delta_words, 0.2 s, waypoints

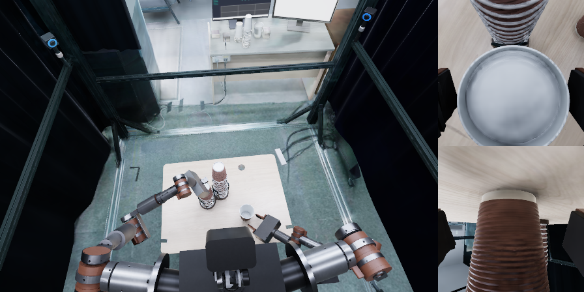R 172 1474 390, -65 51 56, -65 1 -76, 72. L -114 1267 528, 33 92 23, 57 1 -82, 72. Camera 1514, -2 85 53, 100 3 0

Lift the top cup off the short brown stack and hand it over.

R right 14 up 19 near 12 tipaway 0 open 1 L right 1 tipright 1 close 10
